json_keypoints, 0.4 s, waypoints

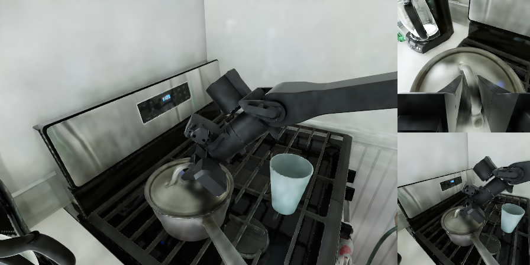R 536 68 199, 65 41 -64, 52 -85 -2, 22. Camera 293 332 496, 53 -69 -49, -82 -57 -7
{"arm": {"points": [458.8, 18.7, 275.9, 525.5, 86.3, 199.6, 547.4, 50.6, 198.6]}}

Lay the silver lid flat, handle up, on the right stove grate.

{"arm": {"points": [459.7, 18.5, 276.0, 532.1, 76.8, 199.5, 542.5, 59.8, 199.0]}}
